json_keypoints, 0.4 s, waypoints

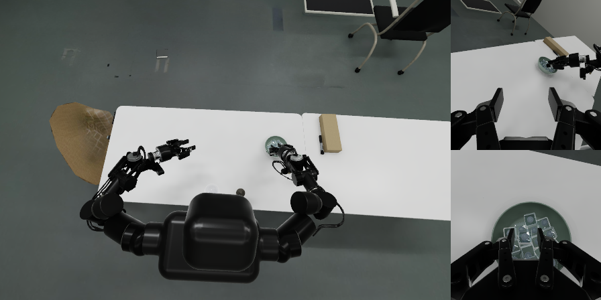R 505 -328 51, 62 19 -77, 29 -96 0, 40. L 418 135 247, 50 -79 -37, -65 -62 45, 63. Camera 42 -32 1212, 34 0 -94, 4 -100 2
{"right": {"points": [431.3, -350.8, 143.3, 496.4, -299.6, 51.3, 514.0, -357.4, 51.4]}, "left": {"points": [358.2, 229.4, 290.4, 390.6, 109.2, 265.2, 444.8, 160.6, 228.0]}}

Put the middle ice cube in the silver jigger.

{"right": {"points": [432.5, -350.1, 138.7, 503.5, -318.4, 46.7, 509.3, -337.5, 46.7]}, "left": {"points": [358.3, 229.4, 290.6, 390.2, 108.8, 265.7, 445.3, 161.0, 227.8]}}
